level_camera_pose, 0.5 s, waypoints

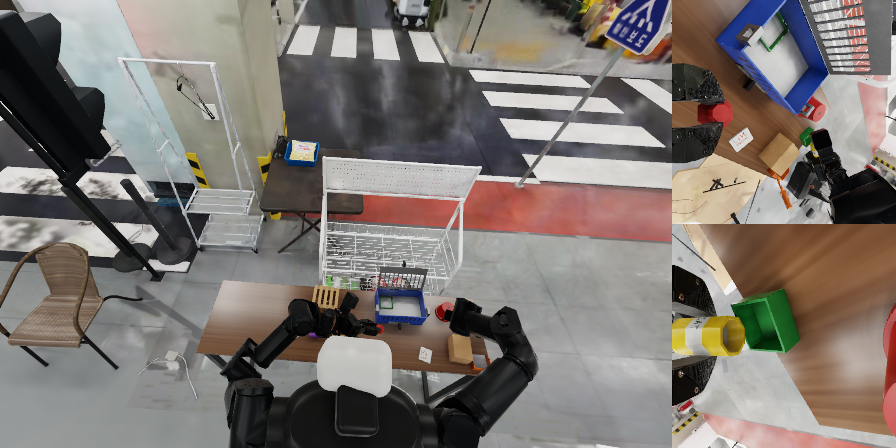R 734 1231 435, 70 70 16, 29 -48 83, 36. L 203 1111 392, 82 56 15, 43 -43 -79, 17. Camera 1303, 3 77 64, 100 -3 0
R683808359570570516529452583036 L551778348582556515543457421017

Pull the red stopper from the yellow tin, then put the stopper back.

R682807360581557510519457588000 L551778348582556515543457421000
